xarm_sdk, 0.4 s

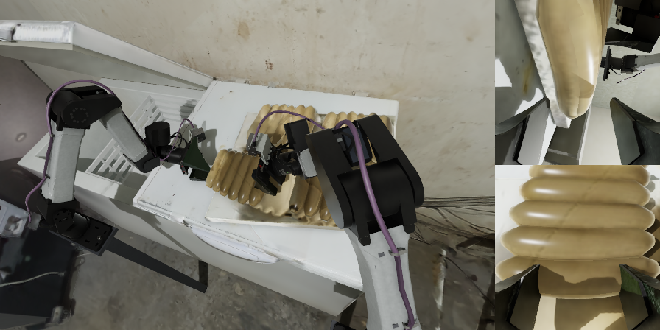R 326 -25 343, -11 88 -46, 99 12 -1, 76. L 295 138 341, 14 -97 -22, 0 -22 98, 68. Camera -10 -260 980, 46 36 -81, 38 -91 -19
right.set_servo_cartesian([326.1, -25.2, 342.9, -179.1, -62.8, 96.3])
right.set_gripper_position(742)
left.set_servo_cartesian([295.4, 137.9, 340.5, 102.7, -1.9, 8.0])
left.set_gripper_position(660)

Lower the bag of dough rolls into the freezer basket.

right.set_servo_cartesian([317.4, 28.0, 355.0, -187.1, -66.0, 106.9])
right.set_gripper_position(740)
left.set_servo_cartesian([309.8, 119.2, 334.2, 103.4, -1.5, 11.4])
left.set_gripper_position(664)
